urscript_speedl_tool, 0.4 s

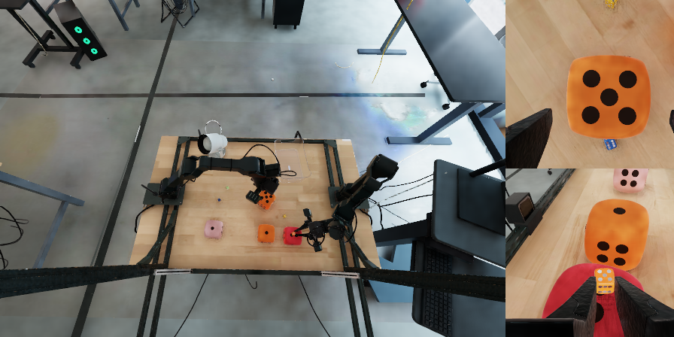R 219 951 115, -88 44 -16, -18 -1 98, 12. L 73 928 306, 28 94 -19, -58 0 -82, 79. Camera 1056, 1 91 42, 100 -1 0

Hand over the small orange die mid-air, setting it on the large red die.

speedl(in_tool([-0.025, -0.011, 0.006, 0.02, 0.01, 0.01]), a=5) # right
rq_move(170) # right
speedl(in_tool([0.002, 0.001, 0.001, 0.00, 0.01, -0.01]), a=5) # left
rq_move(0) # left
